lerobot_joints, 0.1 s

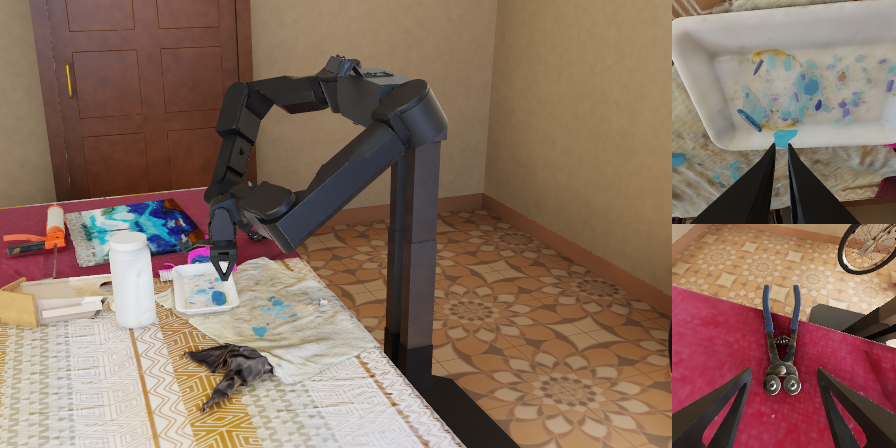R joints -68 55 122 -93 85 23 -82, 332 -381 41, -67 -20 -71, -29 96 0, 74. L joints 57 -7 -91 86 76 69 -70, 507 -24 64, 0 -1 -100, -19 -98 1, 13. Torso joints 37. Base. Camera 853 1620 805, -34 -87 -34, -93 36 0
{"right_j1.pos": -68.0, "right_j2.pos": 54.8, "right_j3.pos": 121.9, "right_j4.pos": -93.5, "right_j5.pos": 84.7, "right_j6.pos": 23.3, "right_j7.pos": -81.5, "right_grip.pos": 74, "left_j1.pos": 57.2, "left_j2.pos": -6.9, "left_j3.pos": -90.8, "left_j4.pos": 86.2, "left_j5.pos": 76.0, "left_j6.pos": 69.1, "left_j7.pos": -70.3, "left_grip.pos": 13, "t1.pos": 36.6, "forward.pos": 0.0, "left.pos": 0.0, "turn_left.pos": 0.0}

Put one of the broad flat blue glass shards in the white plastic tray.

{"right_j1.pos": -68.0, "right_j2.pos": 54.8, "right_j3.pos": 121.9, "right_j4.pos": -93.5, "right_j5.pos": 84.7, "right_j6.pos": 23.3, "right_j7.pos": -81.5, "right_grip.pos": 75, "left_j1.pos": 57.2, "left_j2.pos": -5.2, "left_j3.pos": -90.5, "left_j4.pos": 81.6, "left_j5.pos": 76.1, "left_j6.pos": 66.3, "left_j7.pos": -69.6, "left_grip.pos": 12, "t1.pos": 36.6, "forward.pos": 0.0, "left.pos": 0.0, "turn_left.pos": 0.0}
